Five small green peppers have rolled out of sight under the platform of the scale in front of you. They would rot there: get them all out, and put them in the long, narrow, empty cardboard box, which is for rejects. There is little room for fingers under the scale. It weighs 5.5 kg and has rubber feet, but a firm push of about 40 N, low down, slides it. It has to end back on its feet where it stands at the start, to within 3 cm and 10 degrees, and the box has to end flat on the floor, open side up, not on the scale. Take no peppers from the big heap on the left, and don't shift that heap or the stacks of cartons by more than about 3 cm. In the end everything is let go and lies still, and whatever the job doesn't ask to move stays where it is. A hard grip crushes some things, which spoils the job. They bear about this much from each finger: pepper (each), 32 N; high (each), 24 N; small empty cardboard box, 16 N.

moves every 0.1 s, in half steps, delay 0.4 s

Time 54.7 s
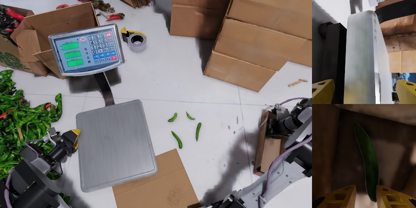C564 R623721315500600508599502485021 L409706315557522579530405506068

R410444508503482492500
R403478499497484497500
R434484495498490495500
R440474502501490492507
R439468504504488489507
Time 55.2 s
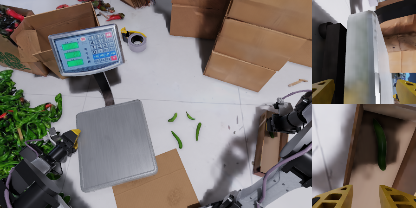C564 R616704316502599512599499489028 L409706315557522579530405506068

R424470505504486489500
R442472507503488491500
R444474503503490491500
R438476501503490491500
R422476500501486490500
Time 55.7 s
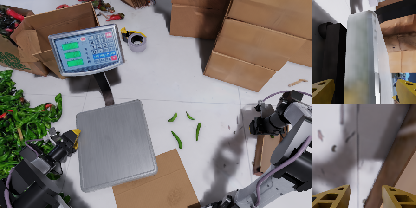C564 R599705314499600507600501497035 L409706315557522579530405506068

R443476505503490491500
R443478505505490491507
R438480501505490491507
R422478500503488491500
R441478504505492491500
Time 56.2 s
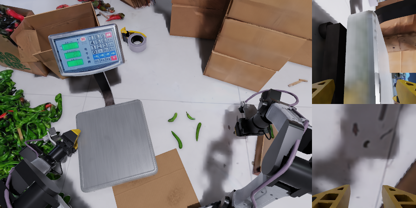C564 R584704313499600505600501507035 L409706315557522579530405506068

R443478505505492491500
R436480500503492492500
R422482500503488492500
R441482500505492493500
R442482496505492493500
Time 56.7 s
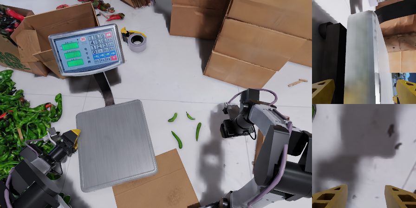C564 R570704312499600504599500514041 L409706315557522579530405506068

R436480496505492493500
R420480497505488493500
R441482498504492495500
R442482496504492495507
R436482496504492495507
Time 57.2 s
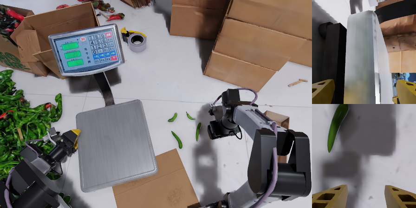C564 R556704311500600503598499522041 L409706315557522579530405506068

R417482496502488494500
R438482501504492495500
R440484508506492496500
R433486514506492496500
R421488514506488496500
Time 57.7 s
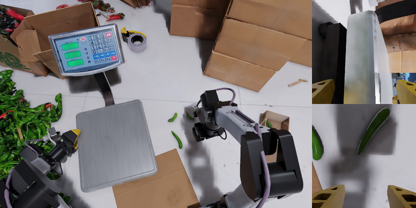C564 R541704309501600501595499530047 L409706315557522579530405506068

R436490513506492496500
R455502512506494496500
R469512514504494495500
R476518513503492497500
R478516520507490498500
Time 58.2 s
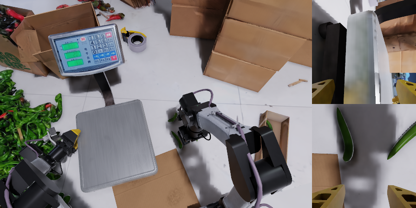C564 R527704307501600500592499538047 L409706315557522579530405506068

R478508520507490498500
R480508514505490498500
R480506514507490498500
R481504519509490499500
R482504515507490498500
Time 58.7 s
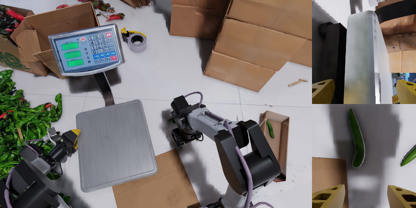C564 R522709306502600498591499541047 L409706315557522579530405506068

R483506511505490498500
R485502512505492498500
R489496513507492498500
R491492514507494498500
R491492514507494498500
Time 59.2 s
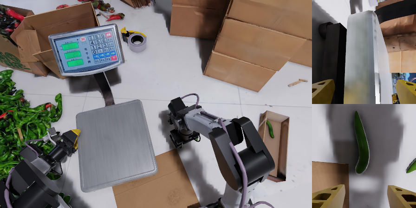C564 R520712306502600498590499543047 L409706315557522579530405506068

R491492514507494498500
R491492514507494498500
R491492514507494498500
R495492513507496498500
R496494511
R499494508
R498496506
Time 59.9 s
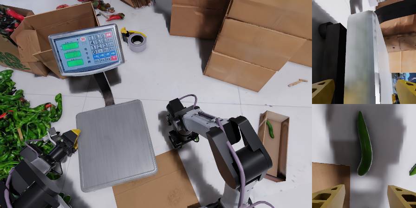C564 R519713306503600498590498544047 L409706315557522579530405506068

R499496504
hold
hold
R492524510499496502500
R488548521499494502500
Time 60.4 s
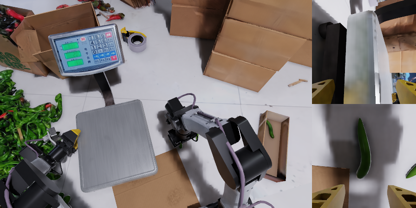C564 R519712308504600500589496545047 L409706315557522579530405506068

R490562516496494499500
R498566499492496497500
R500556494494498498500
R502550494
R504536489494500498493
R506526483492500497493
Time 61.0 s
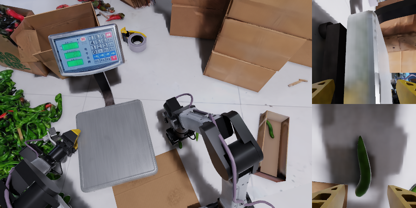C564 R517718312503600502588496547047 L409706315557522579530405506068

R506516483494500498500
R505514485
R508514484494500498500
R508514484494500498500
R508514484494500498468
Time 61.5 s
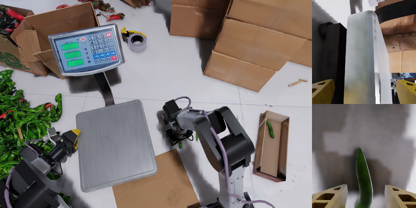C564 R516724313503600503588496548041 L409706315557522579530405506068

R507512486494500498468
R507510486494500498485
R504508489
R504506489
R504506489
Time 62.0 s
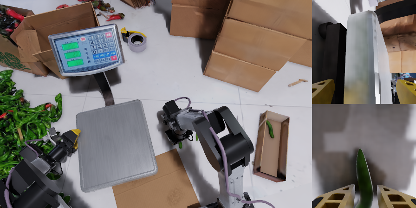C564 R516725313503600502588496548017 L409706315557522579530405506068

R503476491
R503444492
R500410500
R491382520509500505500
R478396543519500511500
R474422554523500513500
